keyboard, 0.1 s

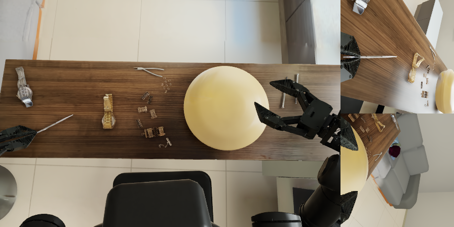R 250 682 200, -75 34 57, 64 12 76, 73. L -396 817 107, 71 60 37, 46 1 -89, 3. Camera 840, 2 98 20, 100 -2 0

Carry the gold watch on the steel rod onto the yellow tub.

R> a24 r4 w7 i1 q4 j1 x10 L> d1 r6 w3 i2 e1 j1 x3
